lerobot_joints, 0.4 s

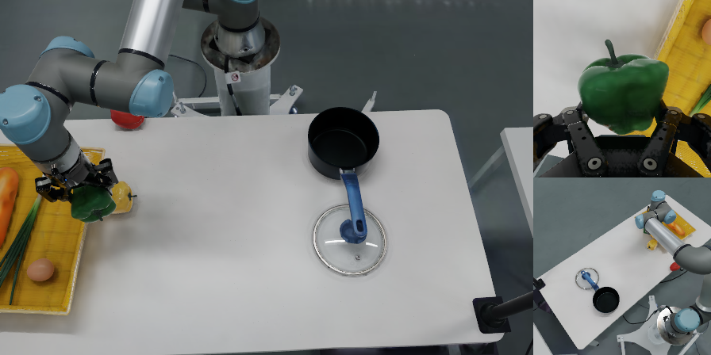R joints 105 -113 -84 -72 89 -32, 655 34 167, 0 0 -100, 73 -68 0, 69. Camera 821 528 1009, -40 -21 -89, -47 88 0
{"j1.pos": 104.8, "j2.pos": -113.4, "j3.pos": -84.4, "j4.pos": -72.1, "j5.pos": 89.4, "j6.pos": -32.0, "grip.pos": 79}

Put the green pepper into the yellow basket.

{"j1.pos": 95.2, "j2.pos": -127.4, "j3.pos": -72.6, "j4.pos": -69.7, "j5.pos": 89.4, "j6.pos": -41.5, "grip.pos": 33}
